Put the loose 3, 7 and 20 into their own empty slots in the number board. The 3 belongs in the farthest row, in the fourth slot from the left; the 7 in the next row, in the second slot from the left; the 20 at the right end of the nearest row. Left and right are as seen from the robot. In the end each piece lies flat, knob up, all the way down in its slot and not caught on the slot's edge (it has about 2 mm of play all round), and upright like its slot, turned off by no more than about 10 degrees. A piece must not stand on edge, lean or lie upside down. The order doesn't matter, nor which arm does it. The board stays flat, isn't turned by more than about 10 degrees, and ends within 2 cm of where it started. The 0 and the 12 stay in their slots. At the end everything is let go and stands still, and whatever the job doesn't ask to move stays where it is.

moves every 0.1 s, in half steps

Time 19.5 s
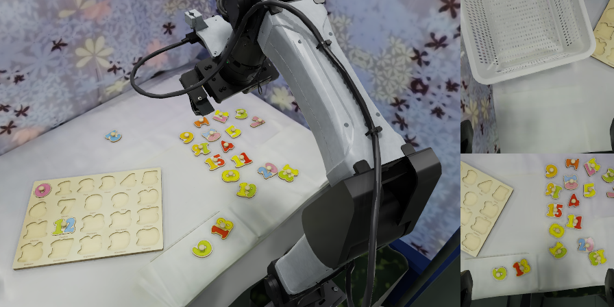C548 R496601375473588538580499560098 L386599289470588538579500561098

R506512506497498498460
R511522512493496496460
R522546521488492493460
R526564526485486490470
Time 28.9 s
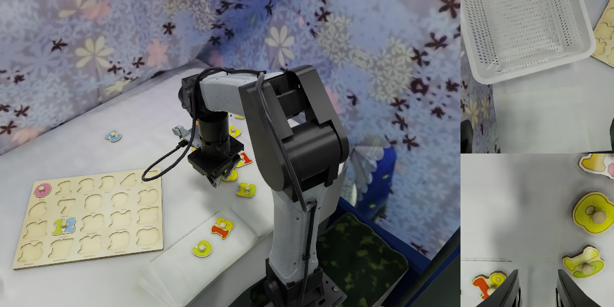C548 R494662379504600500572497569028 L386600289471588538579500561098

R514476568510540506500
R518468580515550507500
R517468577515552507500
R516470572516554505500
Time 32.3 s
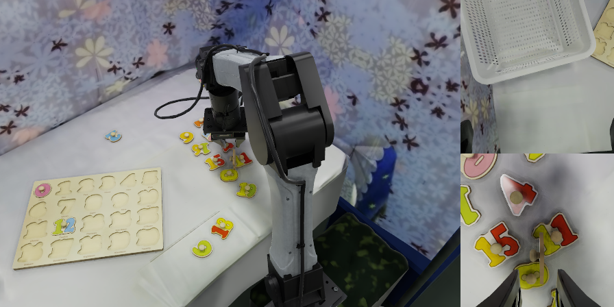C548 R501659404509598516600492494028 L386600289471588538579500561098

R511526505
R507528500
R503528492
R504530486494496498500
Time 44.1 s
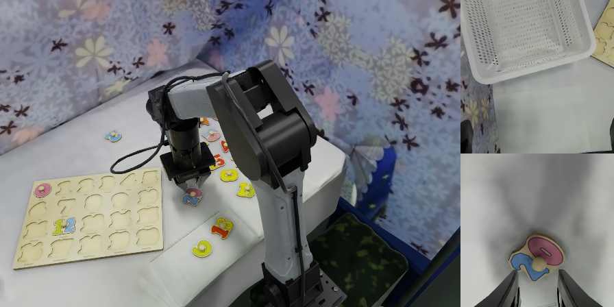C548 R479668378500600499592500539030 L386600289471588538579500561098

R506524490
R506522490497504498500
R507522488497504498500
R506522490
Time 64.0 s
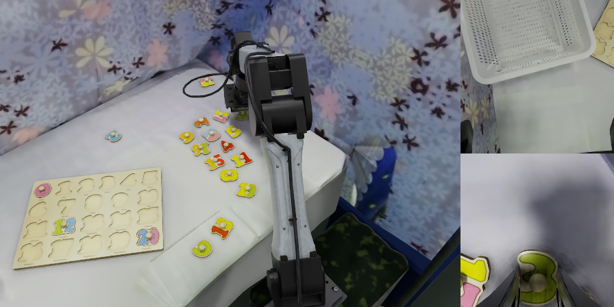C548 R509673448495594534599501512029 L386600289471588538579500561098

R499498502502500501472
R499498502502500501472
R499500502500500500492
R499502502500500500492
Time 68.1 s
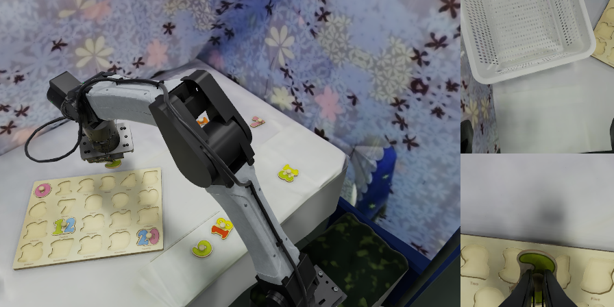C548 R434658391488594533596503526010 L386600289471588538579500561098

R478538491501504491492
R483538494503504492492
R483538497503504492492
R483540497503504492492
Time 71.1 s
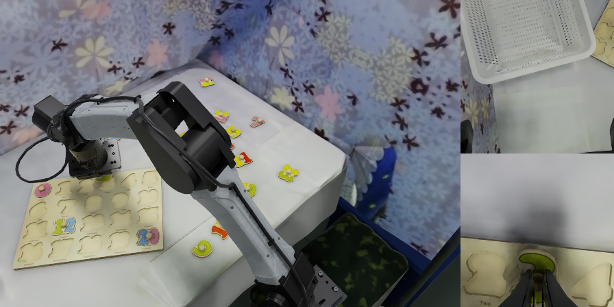C548 R427667389490593536597501525010 L386600289471588538579500561098

R507520488496496495492
R511522486494496494492
R511522486494496494492
R511520486494496494492
R511520486496496495492
R511520486496496495492
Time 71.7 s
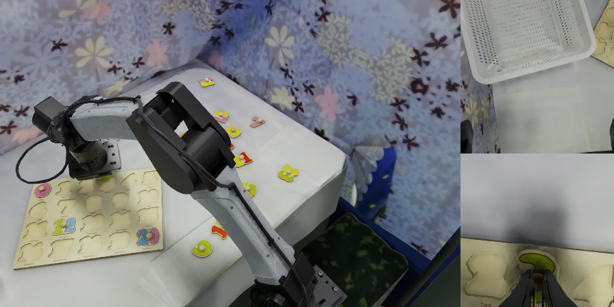C548 R427668389490593536597500526010 L386600289471588538579500561098

R510516488496496495492
R505506492
R503502495
R502502497
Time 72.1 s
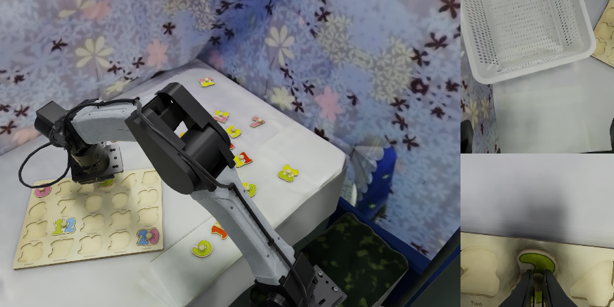C548 R428670388491593534596499527010 L386600289471588538579500561098

hold
R498496499
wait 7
R500502500
R501508498498500499492
R501510498
R503514499498500496492
R504516498
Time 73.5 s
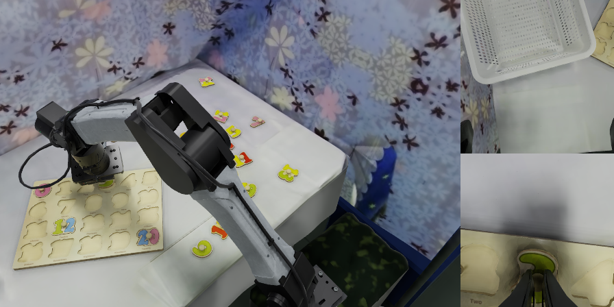C548 R428670387491594534596499527010 L386600289471588538579500561098

R503516499
R502516501
R502516501
R502516501
R503516499
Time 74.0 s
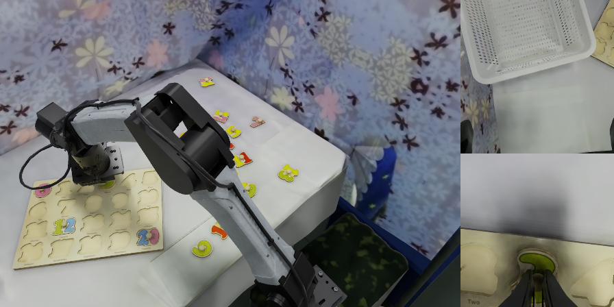C548 R429671387492594533596498527010 L386600289471588538579500561098

R500512500
R500504500
hold
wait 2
R499500502500500500520
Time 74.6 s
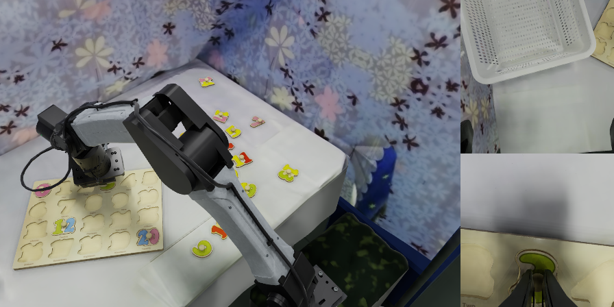C548 R429672387493594533596498527012 L386600289471588538579500561098

R499500502500500500520
R499500502500500500515
hold
R499496502
R499496502
R492452505505500510500
R487410509512500519500
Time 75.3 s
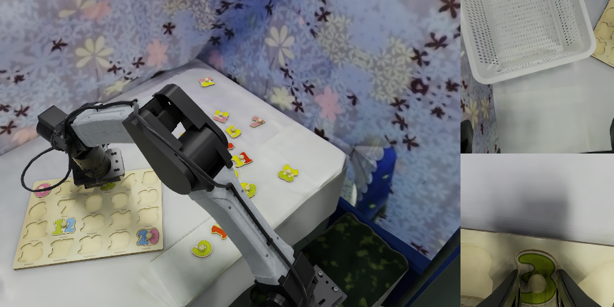C548 R429672387493594533596498527029 L386600289471588538579500561098

R504402519510498518500
R521396527509498515500
R547418537507496511500
R572442548503494507500
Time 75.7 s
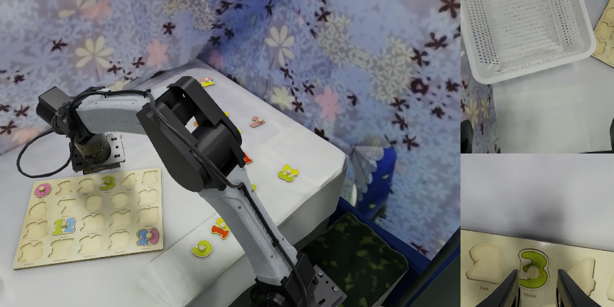C548 R431662390487593535596502530029 L386600289471588538579500561098

R572460543502494504500
R571464540502492504500
R571462538502490504500
R576460541501488506500
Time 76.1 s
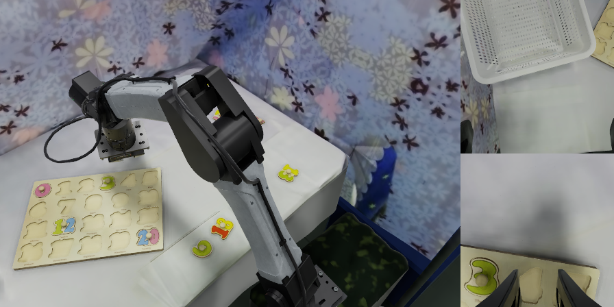C548 R443660397488593534595501532029 L386600289471588538579500561098

R560462536503492507500
R561466534503490507500
R567468533502490504500
R575468535502488504500
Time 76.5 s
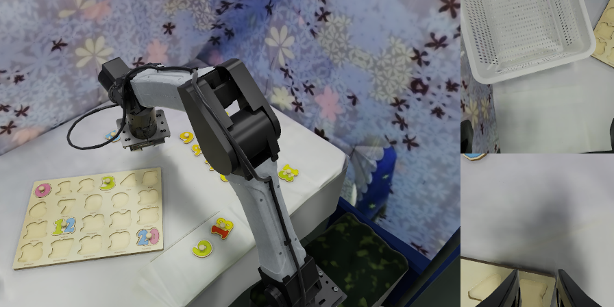C548 R453659404487594533594501535029 L386600289471588538579500561098

R557468529504492505500
R557470529504490505500
R562470532503490507500
R568472534501488506500
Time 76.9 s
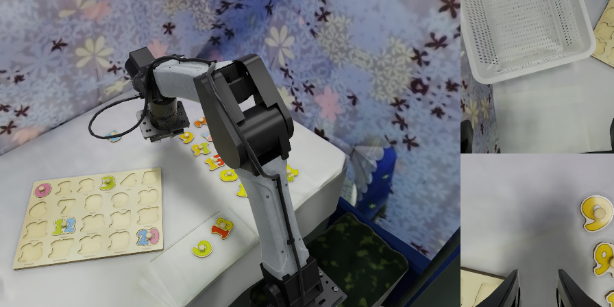C548 R463659410486594531592501538029 L386600289471588538579500561098

R579470540504490505500
R578470538504488505500
R566470530504488505500
R568472531504488505500
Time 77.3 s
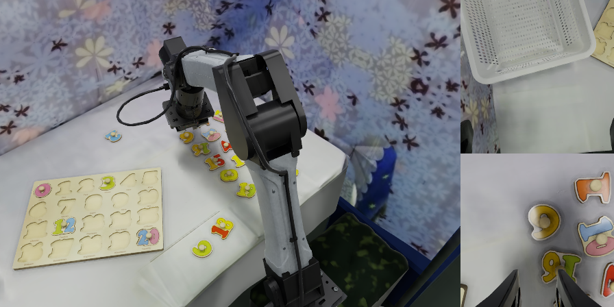C548 R475658417485594531591501541029 L386600289471588538579500561098

R568472534504486505500
R559472530504488505500
R559472537506488506500
R559472542506488506500
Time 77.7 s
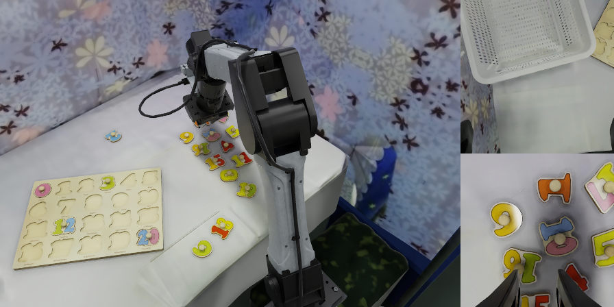C548 R486657422484594530590501544029 L386600289471588538579500561098

R546478536504490505500
R550490537502490504500
R556500538501490503500
R564502541501490503500
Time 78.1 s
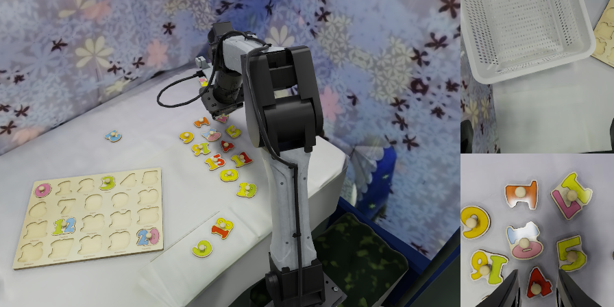C548 R495657427483594529588501548029 L386600289471588538579500561098

R570500542502490504500
R563500540502490504500
R555500537502488504500
R549502535502490504500
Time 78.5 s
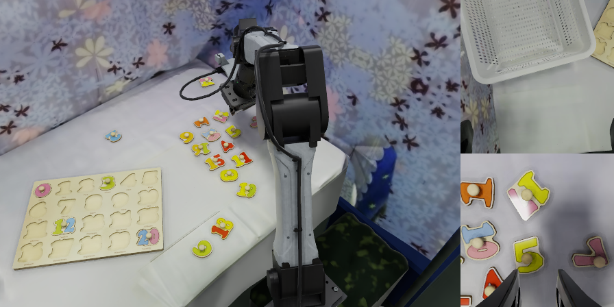C548 R506658434483594528586501550029 L386600289471588538579500561098

R546504532502490504500
R543506530502492504500
R541506526502492504500
R527502517502494504500
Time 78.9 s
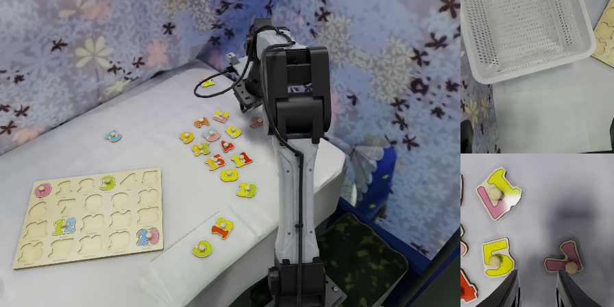C548 R512661438482594528585500553029 L386600289471588538579500561098

R524502515502496504500
R519502515501496506500
R519502515501498506500
R521504511
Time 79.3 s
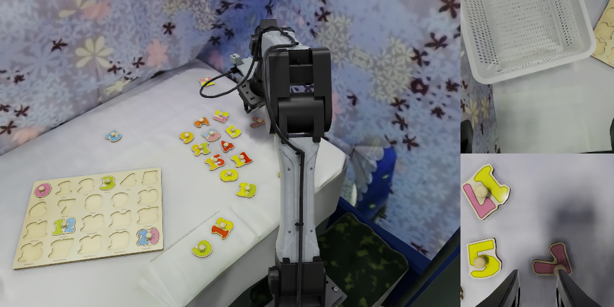C548 R514662439482594527583500555029 L386600289471588538579500561098

R518504509
R515504510504500505500
R512506510504500505500
R512508510
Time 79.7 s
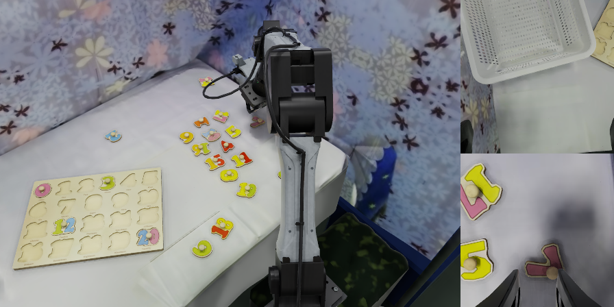C548 R516663440482594528583500556029 L386600289471588538579500561098

R511512505
R510510504
R508506503
R509504501
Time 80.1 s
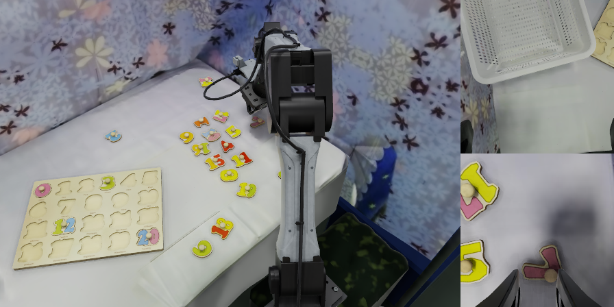C548 R516664441481594528583500556029 L386600289471588538579500561098

R507504500
R507504500
R508504498
R507504497
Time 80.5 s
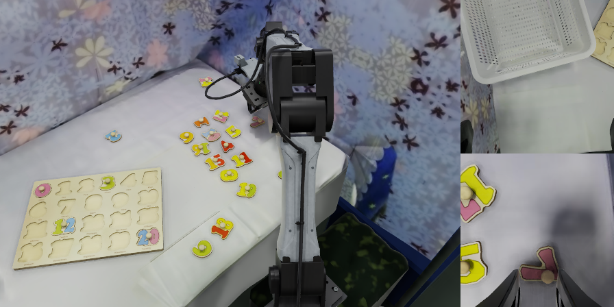C548 R517664441480594529583500555029 L386600289471588538579500561098

R503506495
R500504496
hold
hold
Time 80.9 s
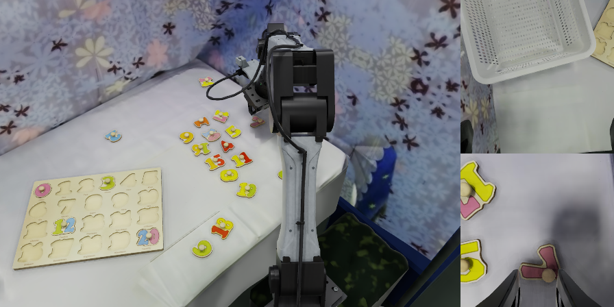C548 R517665441479594528583502555029 L386600289471588538579500561098

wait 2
R508506498
R519512496
R521518492
R518516495
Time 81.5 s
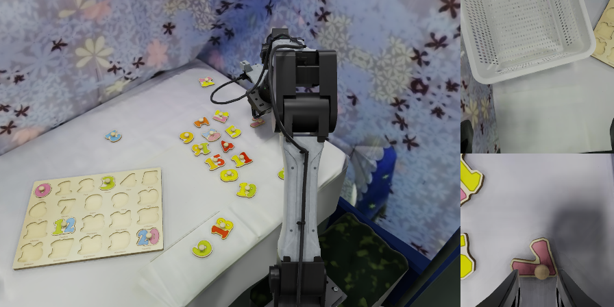C548 R520668440480594528584502555029 L386600289471588538579500561098

R509508496
R501506498
R500506500
R500506500
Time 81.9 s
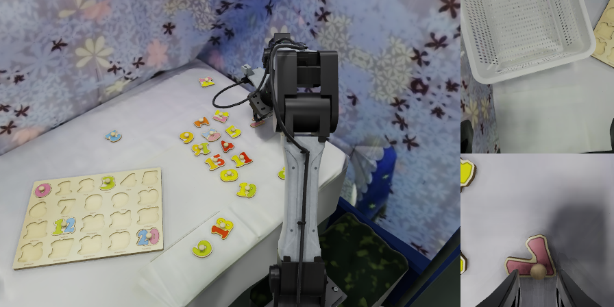C548 R521670439479594528583502555029 L386600289471588538579500561098

R500508500
R500510500
R500512500
R500512500
